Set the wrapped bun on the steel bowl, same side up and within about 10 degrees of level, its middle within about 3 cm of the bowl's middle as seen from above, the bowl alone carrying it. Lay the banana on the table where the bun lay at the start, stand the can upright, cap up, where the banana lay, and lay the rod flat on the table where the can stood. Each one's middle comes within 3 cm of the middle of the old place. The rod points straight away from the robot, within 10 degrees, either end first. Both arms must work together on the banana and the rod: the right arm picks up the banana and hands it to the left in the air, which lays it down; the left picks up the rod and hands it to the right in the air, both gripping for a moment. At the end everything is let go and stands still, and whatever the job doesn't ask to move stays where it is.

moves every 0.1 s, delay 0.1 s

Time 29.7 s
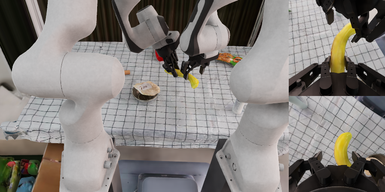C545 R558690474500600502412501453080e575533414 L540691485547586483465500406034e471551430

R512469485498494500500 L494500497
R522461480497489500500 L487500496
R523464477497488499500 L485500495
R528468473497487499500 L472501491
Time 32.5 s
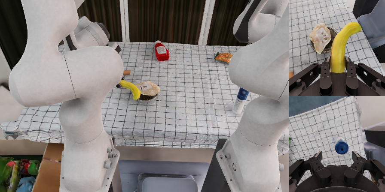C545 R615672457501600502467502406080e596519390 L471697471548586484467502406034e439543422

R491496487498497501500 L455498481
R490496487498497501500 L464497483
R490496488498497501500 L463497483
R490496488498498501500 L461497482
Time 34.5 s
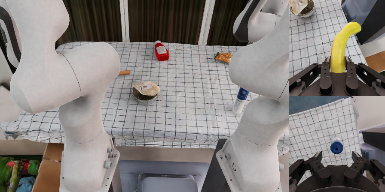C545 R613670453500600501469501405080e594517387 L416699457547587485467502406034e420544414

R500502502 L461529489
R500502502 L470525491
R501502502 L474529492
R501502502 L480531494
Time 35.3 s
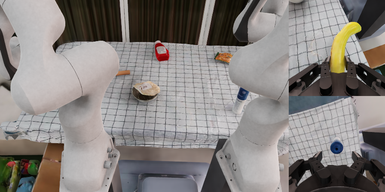C545 R613670453500600500469500405080e594517387 L403711454548587484467502406034e412555416

R501502502 L491521496
R501502502 L492519496
R501502502 L493515496
R501502502 L493515496
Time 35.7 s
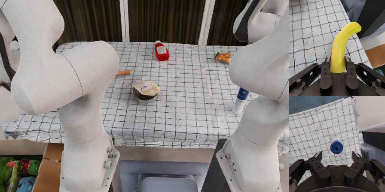C545 R613670453500600500469500405080e594517387 L402715454548586484467501406034e410559418

R501502502 L493515496
R501502501 L493516496
R500503501 L493516496
R500503500 L493514497
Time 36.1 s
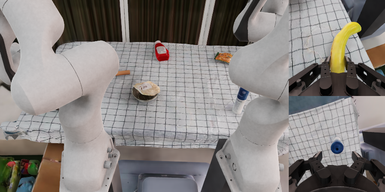C545 R613670453500600500469500405080e594517387 L402717454549586484466501406034e410561418

R500503500 L493512497
R500503500 L493509497
R500503500 L494508496
R500503501 L494508496
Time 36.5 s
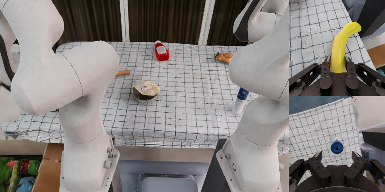C545 R613671453500600500469500405080e594517387 L402719454549586484466501406034e409562419

R500502501 L494508496
L494508496
L494508496
L494508496
L495507497
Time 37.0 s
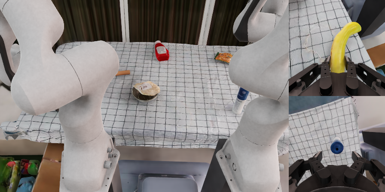C545 R613671453500600500469500405080e594518387 L401719453548586483466501406034e409562419

L496506498
L498503499
hold
hold
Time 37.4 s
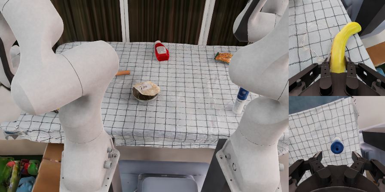C545 R613671453500600500469500405080e594518388 L400721452548586483465501406034e408564419

hold
L499500501500500501526
L500500501500500501526
L500500500499499500526
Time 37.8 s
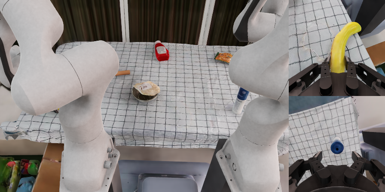C545 R613671453500600500469500405080e594518388 L400721453547586483465501406038e408564419

L501499500499499500519
L501499500499499500507
hold
hold
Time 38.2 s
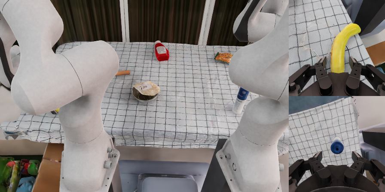C545 R613671453500600500469500405080e594518388 L400721453547587483465501406060e408564419

hold
hold
hold
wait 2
R501510499 L502486506
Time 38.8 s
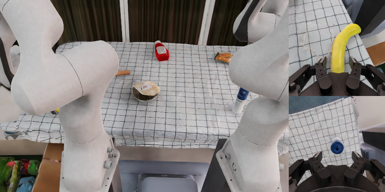C545 R613671453500600500469500405080e594518388 L400721453547587483465500406060e409564419

R501520499 L502472511500500500500
R501522499 L503468512
R501525498 L510464522501497502500
R501524499 L517465529501494504500
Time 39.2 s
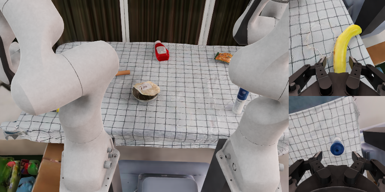C545 R613675453499600501469500405080e596519391 L399717456547587483466500406060e410561418

R501522501 L524467533501491505500
R500516502 L523474525501493503500
R500513503 L525481526502492504500
R499510503 L526486529503490504500
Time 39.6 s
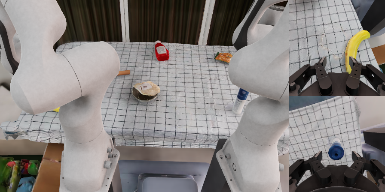C545 R613682452499600500470500405080e599523397 L404709467543589486472498404060e415557420

R500509503 L528489534504488505500
R500507502 L525490527503490504500
R500507502 L526491529503490504500
R499507501 L526491531503489505500
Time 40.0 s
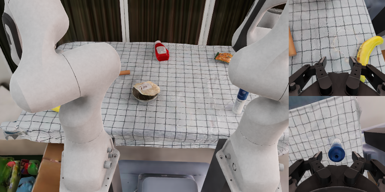C545 R613684453499600500470500405080e600524400 L409708475540591490480498402060e419556422

R499508502 L527492536503488506500
R499506502 L522492530503491504500
R499504502 L523493532503491504500
R499502502 L523494536503489504500
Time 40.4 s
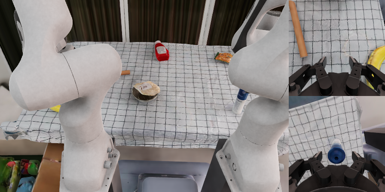C545 R613686453499600500470500405080e600526401 L416707485536593494489498401060e424555425

R499501502 L524495540502488505500
L520497534502490504500
L521499535502490504500
L520502537502490505500
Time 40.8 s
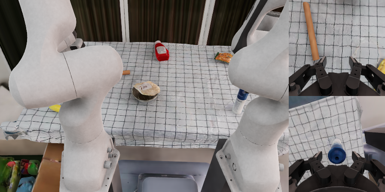C545 R613686453500600500470500405080e601526402 L423705495532595498498498400060e430556428

L519504539502489506500
L516505534502491505500
L515506531501492504500
L512506527501492503500
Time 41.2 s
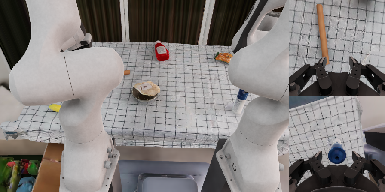C545 R613686453500600500469500405080e601526402 L431705506526597500507499400060e437558431

L508505524501492503500
L507504522501493503500
L506504519501495503500
L505503516501496502500
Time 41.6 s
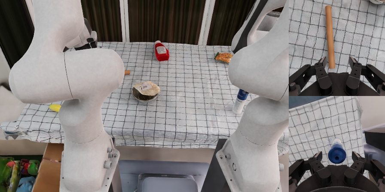C545 R613686453500600500469500405080e601526402 L434705512523597502513499401060e441560434

L504503513501496502500
L503503512501496501500
L503503511501496501500
L503503511501497501500
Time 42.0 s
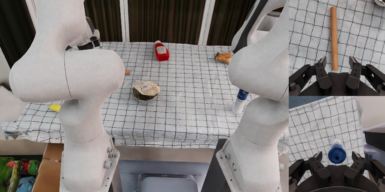C545 R613686453500600500469500405080e601526402 L435705515522598502516499401060e443561435

L503503509
L502503507
L501503505
L499502503
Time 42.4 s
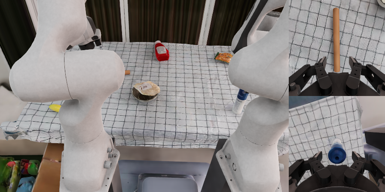C545 R613686453500600500469500405080e601526402 L436706516521598503516499401060e444562435

L499502503
L499502502
L500502503
L500502502
L500502503
L500502502
L500501503
L500501502
L500501502
L500502502
R500500500500500500460 L500502502
R500500500500500500460 L500502502
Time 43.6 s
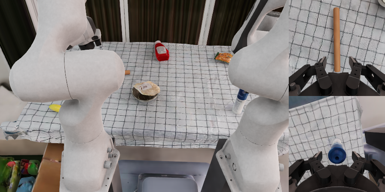C545 R613686453500600500469500405079e601526402 L436706516521598503517499401060e444563435

R500500500500500500460 L500502502
R500500500500500500460 L500501502
R500500500500500500460 L500501503
R500500499500500500460 L501501503
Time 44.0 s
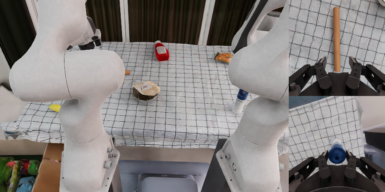C545 R613686453500600500469500405047e601526402 L436706516521598503516499401060e444563435

R500500499500500500460 L501501502
L501501502
hold
L501500502
L501500502
R498493499 L503507502
R495485500 L504514502
R482478500500497500490 L505521502
R469471501500494500490 L505525503
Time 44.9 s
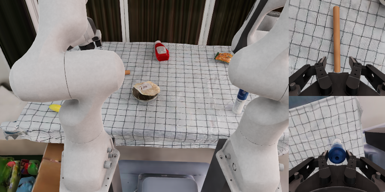C545 R613686453500600500470500405047e600526402 L436708516521598502516499401060e445564436

R465467500499493500490 L504524504
R458467497499492499490 L503521505
R455470494499491499490 L502517506
R452473492500491499490 L502514506502498499500
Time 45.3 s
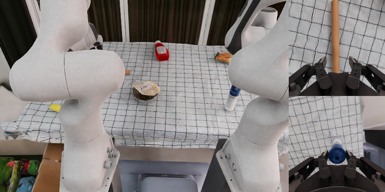C545 R603682456499600500477500403047e597524400 L437715516520598501516498401060e445569438

R465478490499493499490 L502509506503498499500
R466481490499493498490 L503507506503498499500
R466483491499492498490 L503507505
R460483493499491498490 L504507505
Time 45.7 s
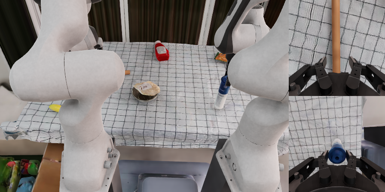C545 R590680456499600500485500401047e592522398 L436718516520598502517498401060e445572439

R469484493500493498490 L504506505
R467484493500493498490 L504506505
R466484494500492498490 L504506505
R460484494500491498490 L503506505
